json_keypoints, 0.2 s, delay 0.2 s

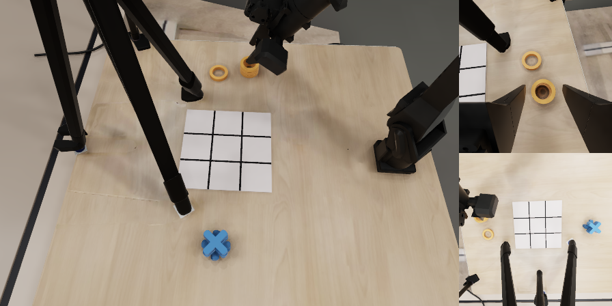R 282 -206 64, 57 -5 -82, -9 -100 -1, 49. Camera 295 285 544, 3 -46 -89, -100 -7 0
{"arm": {"points": [213.5, -199.8, 163.0, 284.9, -171.0, 64.6, 278.4, -240.1, 64.2]}}

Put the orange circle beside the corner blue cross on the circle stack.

{"arm": {"points": [188.9, -197.9, 198.9, 260.4, -168.3, 100.4, 253.9, -239.6, 100.3]}}
